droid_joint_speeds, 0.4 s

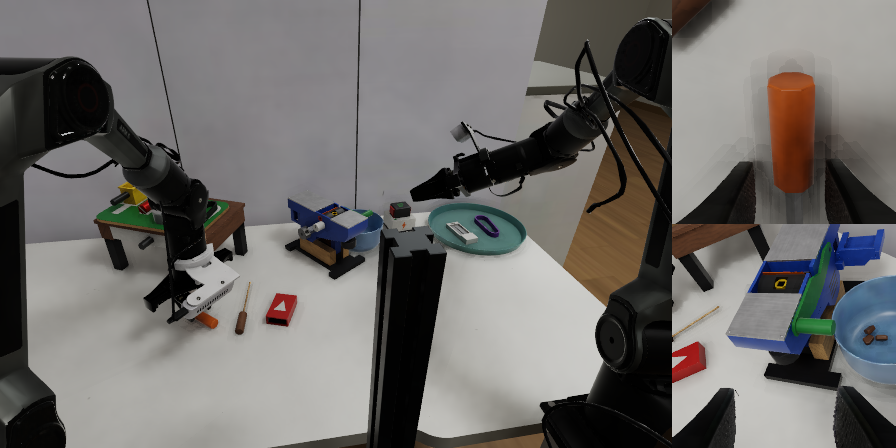R joints -13 106 -58 76 63 -107, 393 -202 185, 37 80 -46, 76 -55 -34, 41. L joints -17 119 -63 8 38 109, 339 211 23, 6 7 -100, -72 69 0, 29. Camera -224 70 498, 85 -16 -50, -18 -98 0

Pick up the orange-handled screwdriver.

[0.00, 0.00, 0.00, 0.00, 0.00, 0.00, 0.58, 0.01, 0.02, 0.00, 0.00, -0.02, 0.02, 0.70]
